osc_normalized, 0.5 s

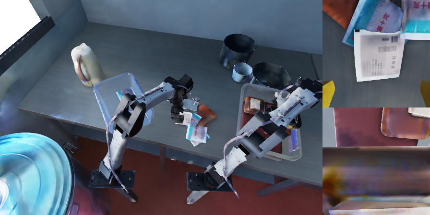R 202 -498 205, 3 -8 -100, -18 -98 7, 71. L 335 -103 85, 6 -26 -96, -98 16 -10, 93. Camera -179 -20 890, 56 3 -83, 3 -100 -1

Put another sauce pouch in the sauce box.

[-0.183, -0.252, -0.138, 0.031, 0.015, -0.181, -0.41, 0.002, -0.002, 0.004, 0.000, 0.000, 0.000, -1.00]
